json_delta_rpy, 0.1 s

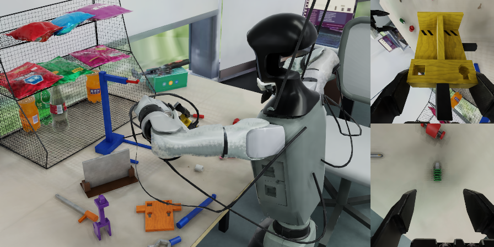R 195 -413 62, 38 16 -91, 71 -68 18, 67. L 308 -15 139, 16 -78 -60, 43 60 -67, 70. Camera -261 819 710, 48 -73 -49, -84 -55 0

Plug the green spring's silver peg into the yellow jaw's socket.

{"right": {"grip": 0.83}, "left": {"position": {"x": 0.2, "y": -0.1, "z": -1.3}, "rotation": {"roll": 2.0, "pitch": -1.9, "yaw": -2.9}, "grip": 0.35}}
